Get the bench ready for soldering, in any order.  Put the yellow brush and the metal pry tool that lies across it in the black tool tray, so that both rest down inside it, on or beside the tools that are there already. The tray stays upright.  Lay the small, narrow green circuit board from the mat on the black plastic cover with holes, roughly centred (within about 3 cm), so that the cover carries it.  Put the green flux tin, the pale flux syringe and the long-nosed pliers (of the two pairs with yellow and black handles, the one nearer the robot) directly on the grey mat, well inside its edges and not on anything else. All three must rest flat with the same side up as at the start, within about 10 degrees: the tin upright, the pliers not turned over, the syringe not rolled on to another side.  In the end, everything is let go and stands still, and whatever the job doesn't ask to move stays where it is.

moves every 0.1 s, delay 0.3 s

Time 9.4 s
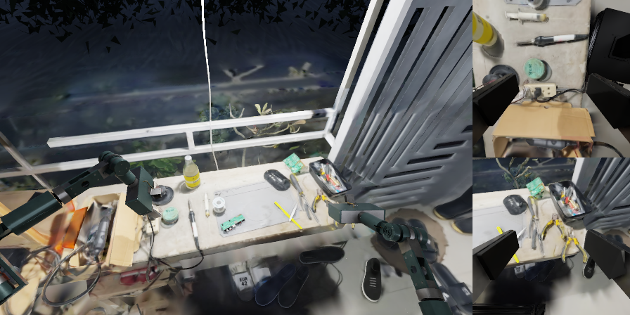C545 R602692377498567574600501502080e609647237 L425691372526596506522500402080e366618292 E500545

B518495503
B518495503
B518495503
B518495503
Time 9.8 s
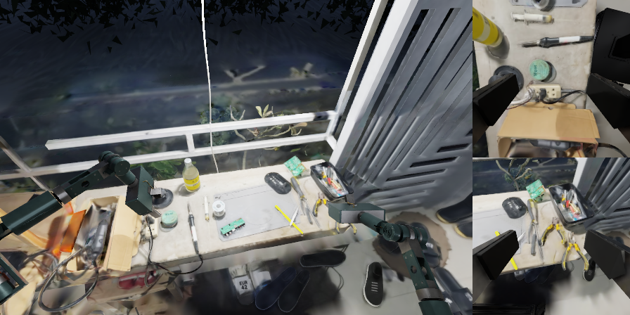C545 R597686376498567574600501502080e602642236 L420686372526596506521500402080e360612293 E500545

B519495503
B519494504
B519494504
B518494504
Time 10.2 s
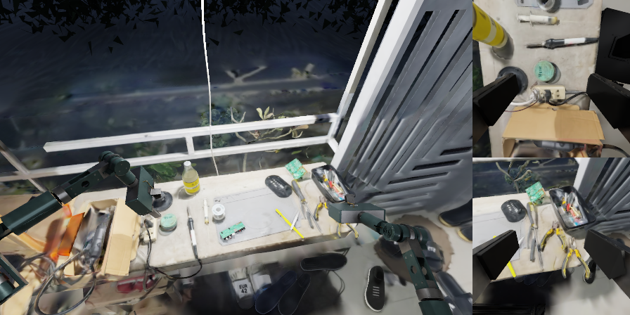C545 R602691377498567574600501502080e607646237 L425690373526596506521500402080e365617294 E500545

B513496502
B508497501
hold
hold
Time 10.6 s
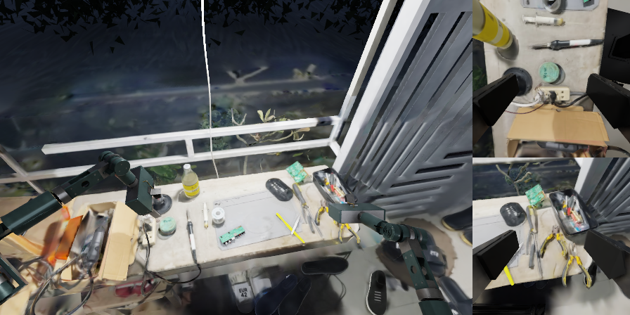C545 R601690376497567574600501502080e608645236 L425689371526596506522500402080e365616291 E500545

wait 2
R499504500499501501500e498500502
R495515500495504503500e491501508
R487528500491508505500e483501516
R479536499488511507500e476500522
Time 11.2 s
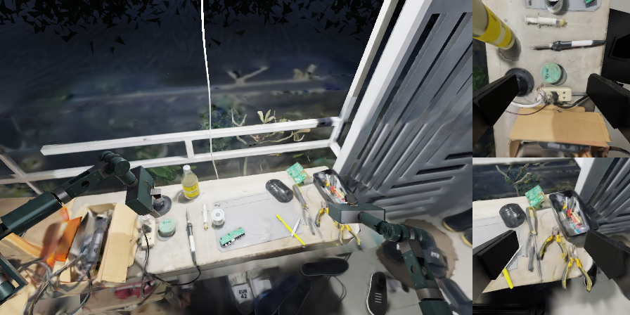C545 R601690375498567574600501502080e607645236 L424689370526596506522500402080e365616291 E500545

R471541497485514508500e471498527
R464540496484515506500e467496531
R458535495484514505500e464493532
R455527493486514503500e464490532
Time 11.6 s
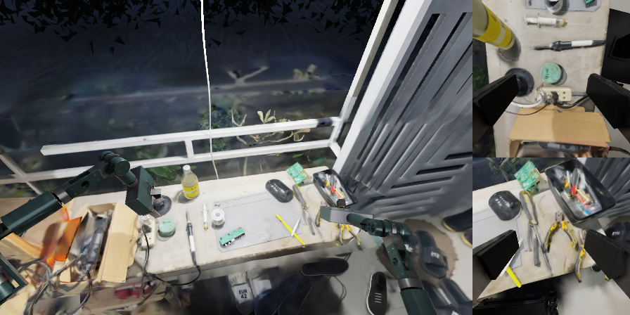C545 R594706374503580560598509483080e598644244 L424689370526596506522500402080e365616291 E500545

R455518493488514501500e466488530
R460510494490512499500e470486528
R466503496492509497500e474487523
R474500497495506497500e480489517
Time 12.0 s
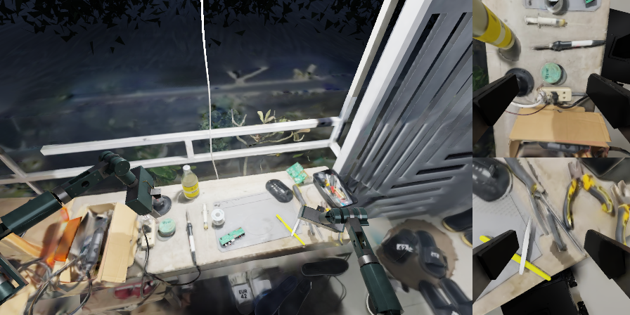C545 R577719370511591539591507459080e584641257 L424689370526596506522500402080e365616291 E500545

R485498499498503499500e489494509
R493498500e496498503
hold
hold
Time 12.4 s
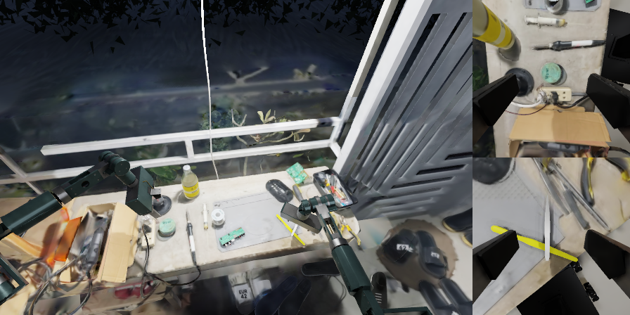C545 R566719369517594531587501450080e575637265 L424689370526596506522500402080e365616291 E500545

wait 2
R502504502500500499460
R503508504500500499460
R503508505500500500468
R503508504500500500482e513499510
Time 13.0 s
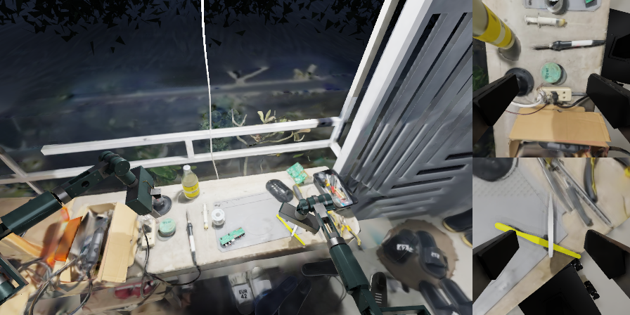C545 R565720369517594530586500450059e575636266 L424689370526596506522500402080e365616291 E500545

R503508504500500500493e515499510
R504508505
R503508504
R502509503
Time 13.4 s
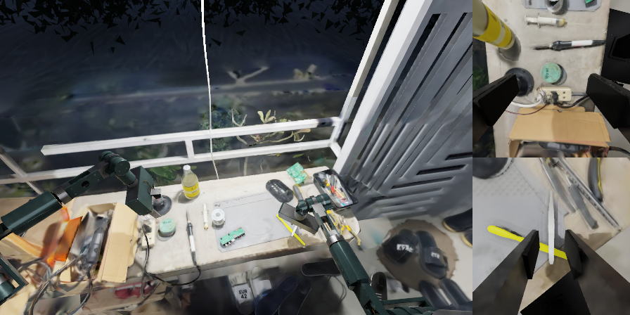C545 R566724371517594530586500450028e577636269 L424689370526596506522500402080e365616291 E500545

R502511503
R503512503e508496512
R503509503e509496511
R503507504
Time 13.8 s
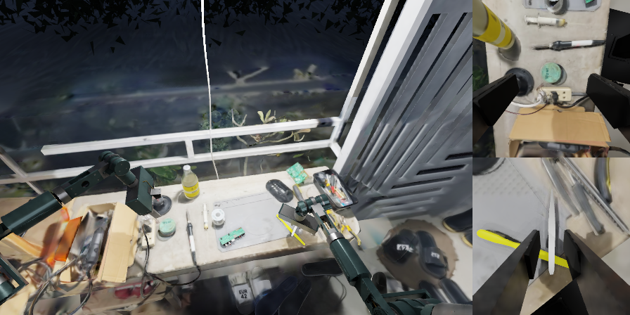C545 R567728372517594530587500450027e579635272 L424689370526596506522500402080e365616291 E500545

R501504502500500500479
R500501500500500500479
hold
hold
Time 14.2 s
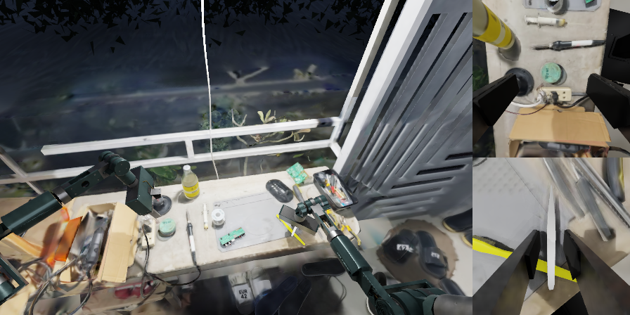C545 R567731373517594530587500450019e581634275 L424689370526596506522500402080e365616291 E500545

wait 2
R500495500
R500490500
R499489499
R499489498
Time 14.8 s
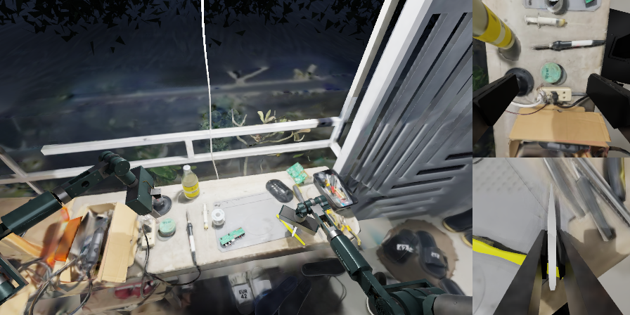C545 R568731373517594530586500450009e581634275 L424689370526596506522500402080e365616291 E500545

R498490496
R497490495e507503497
R498490496e508502498
R499490497
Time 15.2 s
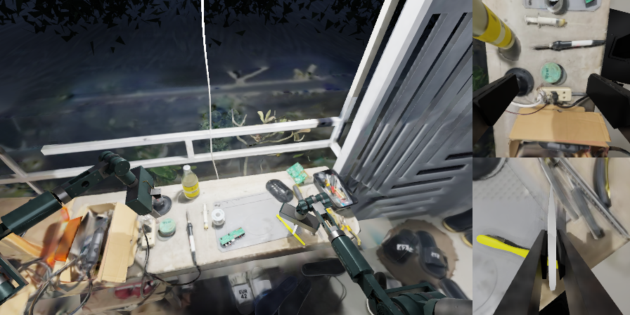C545 R567726373518594530586500450009e581635272 L424689370526596506522500402080e365616291 E500545

R498490496
R498490496
R497490496
R497490496
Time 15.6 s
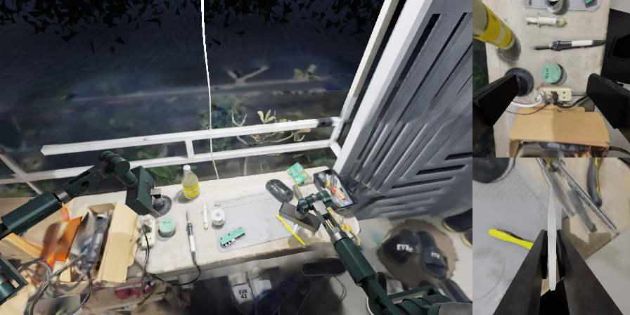C545 R566722371517594530586500450009e583636270 L424689370526596506522500402080e365616291 E500545

R499495498
Re504500503
Re504499503
hold
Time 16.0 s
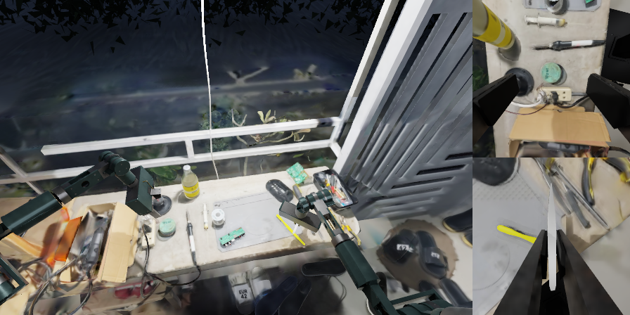C545 R565717370518594530586500450009e583637268 L424689370526596506522500402080e365616291 E500545

hold
hold
R502501502499499500500e503499503
R510502507498495500500e510498509
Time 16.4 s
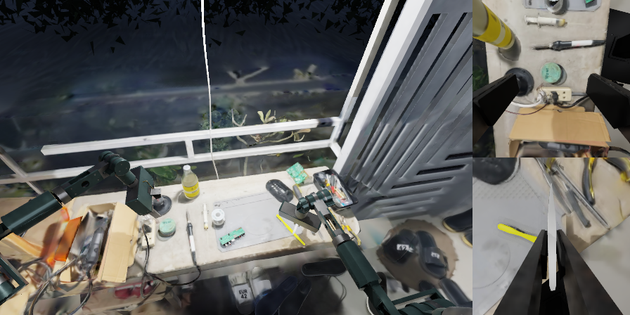C545 R565718369517594530587500450009e585637269 L424689370526596506522500402080e365616291 E500545

R521502515498491499500e521496515
R533502522498488499500e531493521
R544499528498486500500e538489525
R554495532498486500500e543484528
R563489534498487500500e546479529
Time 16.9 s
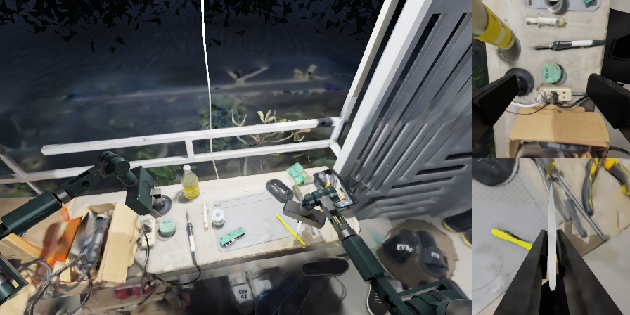C545 R572719375513595529592499462009e593635275 L424689370526596506522500402080e365616291 E500545

R568481536500488500500e546476526
R569475536502490500500e544475522
R566473531503493500500e539475518
R559473526503495500500e533477513
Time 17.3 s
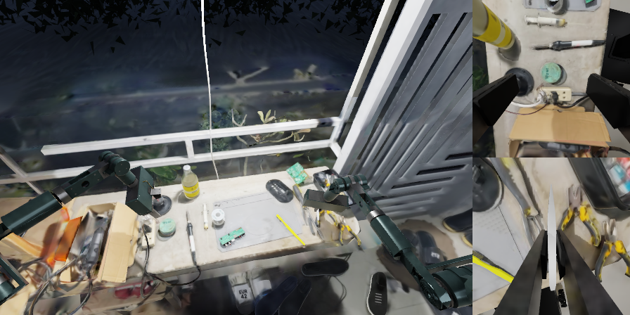C545 R597714389506595529598499483009e611627285 L424689370526596506522500402080e365616291 E500545

R546477519503497500500e525481509
R528485512e515489505
R512494505e506495502
R502498501
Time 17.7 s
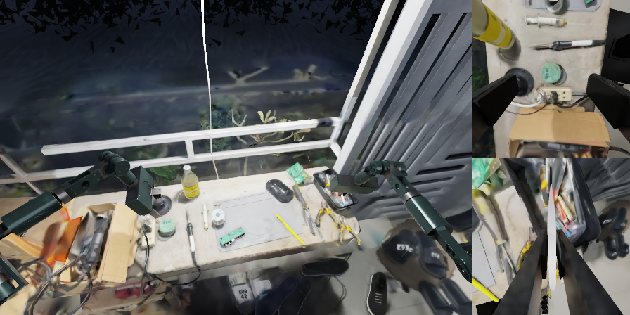C545 R621703401503594534600500491009e624619292 L424689370526596506522500402080e365616291 E500545

hold
hold
hold
R500505502
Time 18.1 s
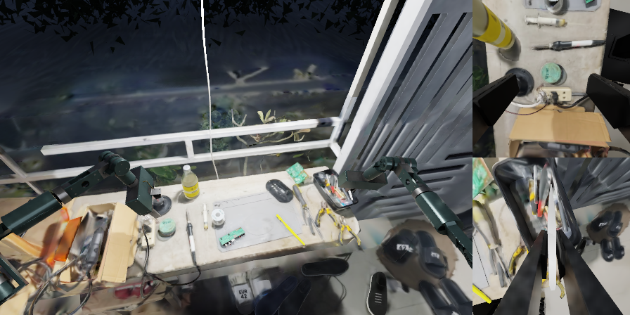C545 R625702402503594534600500491009e627616294 L424689370526596506522500402080e365616291 E500545

R501510504
R501511505
R500511506500499501500
R500512505
R501512504
R500511505
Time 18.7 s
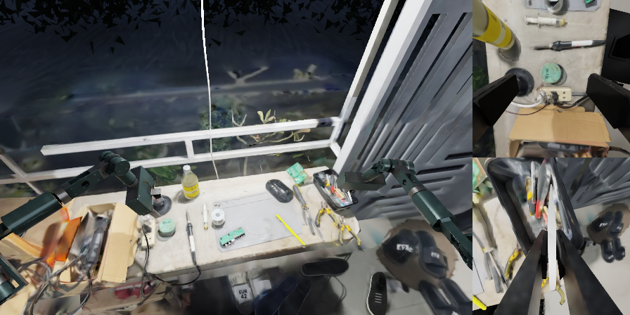C545 R625707404503594534600500492009e624614296 L424689370526596506522500402080e365616291 E500545

R499511505
R499511505
R500511505
R499511504
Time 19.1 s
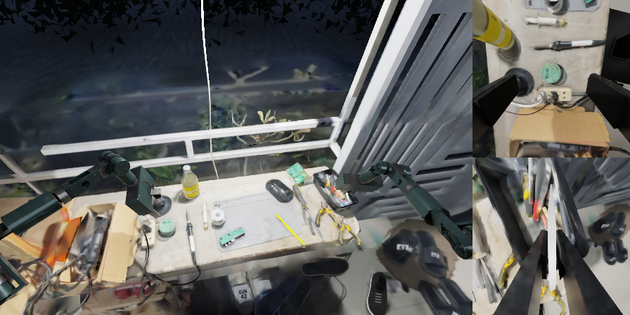C545 R626712406503594534600500492009e619611302 L424689370526596506522500402080e365616291 E500545

R496510506
R500513506
R501513506
R501509503 L500497500
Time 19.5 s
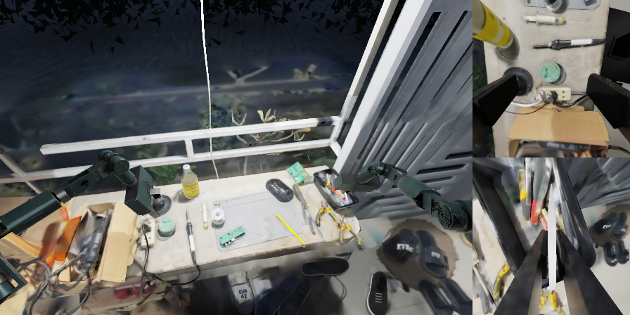C545 R626714408503594535600500493009e614602310 L424688370525597505521500402080e365616291 E500545

R500507502 L500495500
R500507501 L500492499
R500505501500500500510 L500493500
R499502500500500500510 L500494499
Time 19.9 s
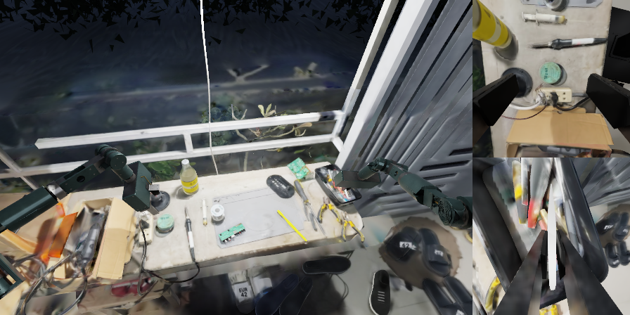C545 R628714411502594534600500493009e616603312 L427685370525597506522500402080e366617292 E500545

L500495500
L500497500
hold
hold
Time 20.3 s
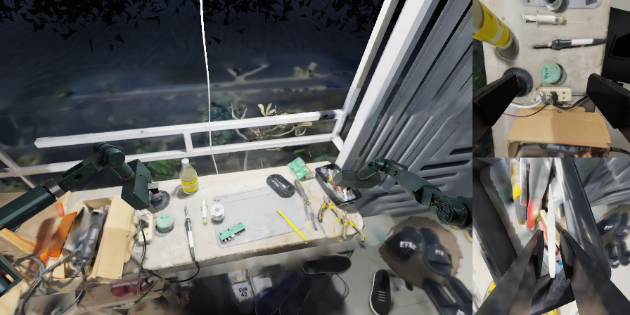C545 R627712410503594534600500492018e614601311 L426681370525597505521500402080e365615292 E500545

R500495499
R500490497
R500487495e530537469 L500497500e498504501
R500487495e536548465 Le497511501
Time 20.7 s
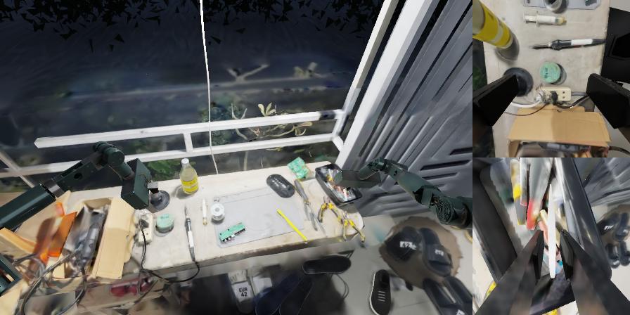C545 R627712410503594534600500492018e616603309 L426680370525597506521500402080e364614292 E500545

R500491495501498499512e529529478 L501506501e497510501
R501493494500498499512 L500505501
R503491495
R501491496 L500497500
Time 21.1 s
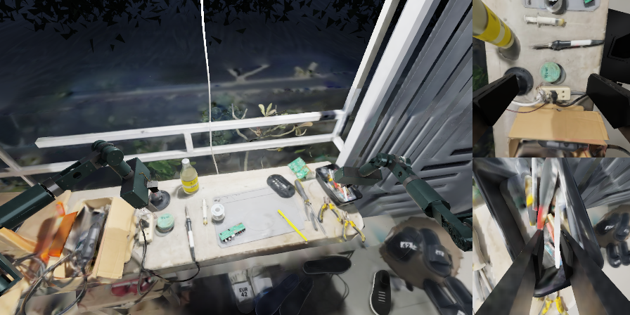C545 R626707408502594534600501493027e623611302 L426680370526596506522500402080e364615292 E500545

R501494498 L500498500
hold
hold
hold
